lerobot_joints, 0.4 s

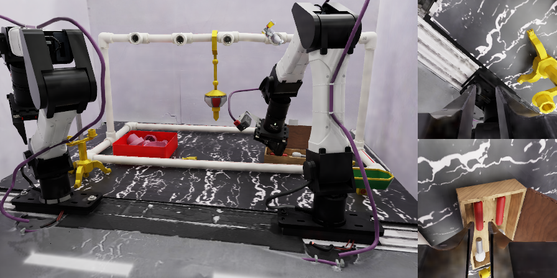R joints 18 101 57 -24 -3 -69, 361 -219 35, 35 15 -92, 93 -8 35, 20. L joints 50 42 45 -69 1 8, 84 410 136, 27 30 -91, 68 -73 -4, 29. Camera -589 -155 383, 94 15 -31, 16 -99 0
{"right_j1.pos": 17.6, "right_j2.pos": 100.6, "right_j3.pos": 56.9, "right_j4.pos": -23.7, "right_j5.pos": -3.1, "right_j6.pos": -69.0, "right_grip.pos": 22, "left_j1.pos": 50.4, "left_j2.pos": 42.0, "left_j3.pos": 45.1, "left_j4.pos": -68.7, "left_j5.pos": 0.7, "left_j6.pos": 7.7, "left_grip.pos": 31}

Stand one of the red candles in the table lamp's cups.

{"right_j1.pos": 17.7, "right_j2.pos": 104.2, "right_j3.pos": 59.7, "right_j4.pos": -24.8, "right_j5.pos": -3.2, "right_j6.pos": -68.9, "right_grip.pos": 22, "left_j1.pos": 50.4, "left_j2.pos": 42.0, "left_j3.pos": 45.1, "left_j4.pos": -68.7, "left_j5.pos": 0.7, "left_j6.pos": 7.7, "left_grip.pos": 32}
